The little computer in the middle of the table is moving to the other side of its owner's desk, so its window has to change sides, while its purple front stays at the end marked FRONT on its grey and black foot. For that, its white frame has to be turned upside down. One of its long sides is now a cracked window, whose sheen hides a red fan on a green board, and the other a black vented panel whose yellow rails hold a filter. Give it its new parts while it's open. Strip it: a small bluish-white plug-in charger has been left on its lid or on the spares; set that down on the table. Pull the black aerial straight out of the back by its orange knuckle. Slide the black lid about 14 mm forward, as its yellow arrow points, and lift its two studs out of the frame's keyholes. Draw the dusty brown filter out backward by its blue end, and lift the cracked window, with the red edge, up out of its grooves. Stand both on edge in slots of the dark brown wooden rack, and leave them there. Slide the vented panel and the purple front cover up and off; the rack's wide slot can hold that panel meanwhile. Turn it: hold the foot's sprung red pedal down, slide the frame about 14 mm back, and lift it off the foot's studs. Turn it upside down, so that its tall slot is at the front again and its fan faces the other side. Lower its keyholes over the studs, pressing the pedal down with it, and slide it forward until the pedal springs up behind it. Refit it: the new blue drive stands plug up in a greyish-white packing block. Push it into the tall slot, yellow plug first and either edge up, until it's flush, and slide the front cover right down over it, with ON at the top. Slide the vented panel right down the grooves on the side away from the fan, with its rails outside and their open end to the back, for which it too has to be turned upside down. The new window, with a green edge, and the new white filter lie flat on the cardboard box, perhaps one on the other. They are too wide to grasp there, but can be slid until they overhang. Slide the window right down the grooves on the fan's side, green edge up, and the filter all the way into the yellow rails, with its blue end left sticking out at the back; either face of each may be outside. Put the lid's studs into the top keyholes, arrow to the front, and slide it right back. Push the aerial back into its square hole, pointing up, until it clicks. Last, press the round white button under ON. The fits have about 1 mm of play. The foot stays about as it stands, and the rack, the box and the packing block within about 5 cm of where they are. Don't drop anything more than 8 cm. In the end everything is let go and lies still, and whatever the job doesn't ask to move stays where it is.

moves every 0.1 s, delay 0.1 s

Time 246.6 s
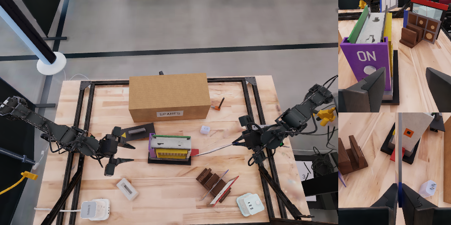C566 R564715310433574495472481594003 L461711301591542494494499400043

R502503492495504492498
R501502493496504492498
R500503492496505491498
R500503492496506491498
R500504493497506492498
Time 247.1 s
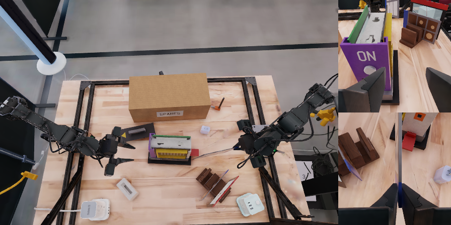C566 R564717306444583495478491597003 L461711301591542494494499400043

R500504494498506493498
R500503494498506493498
R499503495498505494498
R499503495498504495498
R499503496499504496498
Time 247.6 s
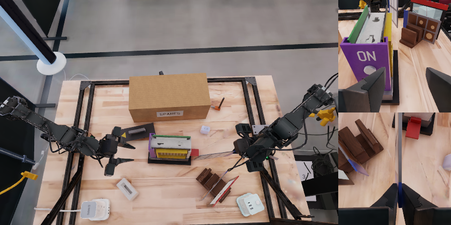C566 R564719303455589498486496599003 L461711301591542494494499400043

R499503496499504496498
R499503496499504496498
R499502496499504495498
R499502497499503496498
R499502497499503497498
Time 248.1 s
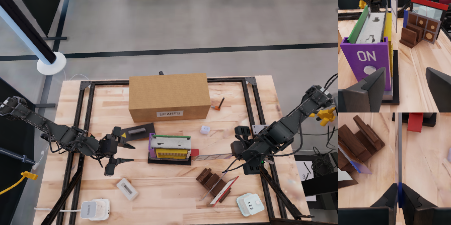C566 R564721301462592499493498600003 L461711301591542494494499400043

R498502497499504497498
R498502497499504496498
R498502497499504496498
R497502497499504496498
R498502497499503496498
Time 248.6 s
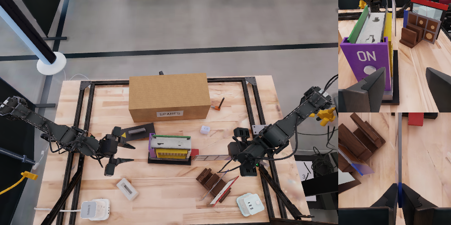C566 R563722300468595501500499600003 L461711301591542494494499400043

R499501498
hold
hold
hold
R497500500
R496501500500501499498
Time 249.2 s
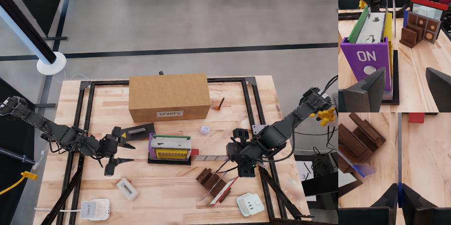C566 R563722299471596501502500600003 L461711301591542494494499400043

R495501500500502498498
R495501500
R496501500500502499498
R497500500
R497500500
